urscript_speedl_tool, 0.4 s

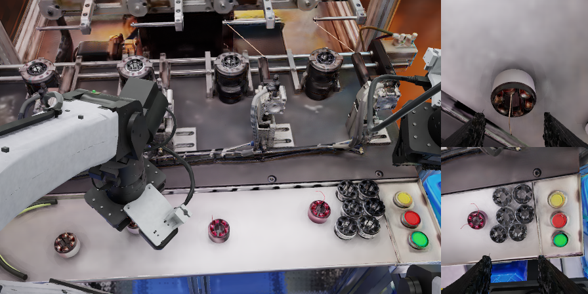R 256 441 308, -8 97 24, 99 11 -11, 37. L -144 577 303, -11 99 9, -64 0 -77, 45. Camera 622, 0 80 60, 100 0 0

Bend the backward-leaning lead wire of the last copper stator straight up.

speedl(in_tool([0.000, 0.000, 0.000, 0.00, 0.00, 0.00]), a=5) # right
rq_move(154) # right
speedl(in_tool([0.000, 0.000, 0.000, 0.00, 0.00, 0.00]), a=5) # left
rq_move(255) # left
